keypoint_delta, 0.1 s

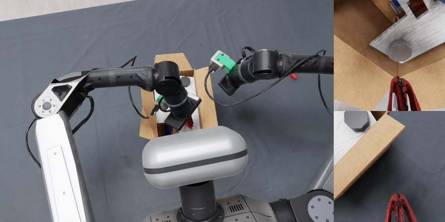R 178 1063 513, -32 92 25, 63 1 78, 0. L 67 1044 371, 28 94 -18, 59 -3 81, 0. Camera 1287, 0 93 37, 100 0 0

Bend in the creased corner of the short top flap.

R500500500 L496482492503500509498503514
